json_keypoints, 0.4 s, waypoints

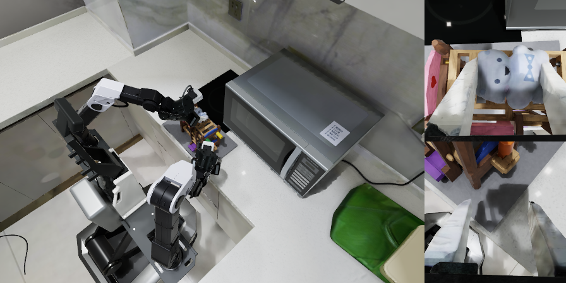R 345 -152 79, 63 44 -64, 58 -81 0, 57. L 419 -12 184, 76 -7 -65, -10 -100 -1, 55. Camera 37 -514 989, 35 39 -85, 74 -67 0
{"right": {"points": [269.7, -205.5, 155.7, 322.5, -120.9, 78.7, 367.0, -183.5, 78.7]}, "left": {"points": [328.4, -3.5, 261.8, 415.8, -49.0, 183.6, 423.2, 26.0, 184.5]}}

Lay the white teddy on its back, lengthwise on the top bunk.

{"right": {"points": [269.8, -205.2, 156.0, 322.3, -120.2, 78.9, 367.3, -183.7, 78.9]}, "left": {"points": [328.5, -2.2, 259.8, 417.7, -27.3, 181.5, 421.1, 7.3, 182.1]}}
